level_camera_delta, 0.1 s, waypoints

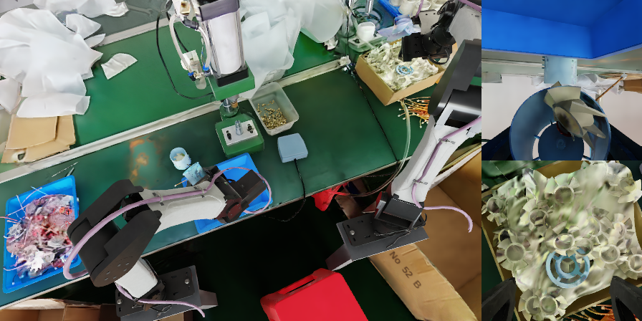R 446 654 660, -2 88 48, 100 0 4, 66. L -191 718 323, -57 46 68, -75 3 -66, 51. Camera 809, -9 89 46, 100 10 0

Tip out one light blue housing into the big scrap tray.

R501500500500500500499 L501497499506501505493
